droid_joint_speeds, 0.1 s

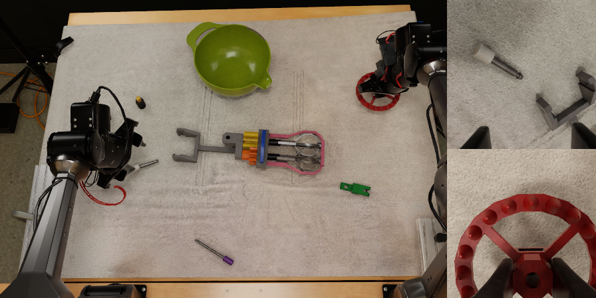R joints 0 112 -85 51 -4 -14, 470 -283 63, 29 7 -95, 24 -97 0, 24. L joints 3 74 -51 55 12 -62, 293 264 122, 30 -20 -93, 82 -44 36, 49. Camera -33 17 968, 37 6 -93, 0 -100 -7

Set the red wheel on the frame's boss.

[0.06, -0.23, 0.26, -0.20, -0.14, -0.09, 1.00, -0.06, 0.09, -0.06, -0.02, 0.18, -0.13, 0.50]
